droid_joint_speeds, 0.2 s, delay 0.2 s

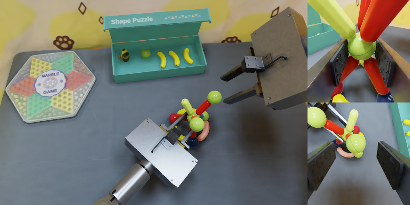R joints 146 -85 -86 -72 37 126 -73, 523 -213 204, 0 50 -86, 100 -1 0, 52. L joints 81 116 -53 -56 75 2 -60, 490 -141 86, 73 -66 -19, -67 -74 -1, 33. Camera 285 -43 647, 41 1 -91, 1 -100 -1

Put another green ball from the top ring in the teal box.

[-0.02, 0.03, -0.01, -0.02, 0.03, -0.01, -0.01, 0.45, 0.00, 0.00, 0.00, 0.00, 0.00, 0.00, 0.00, 0.72]
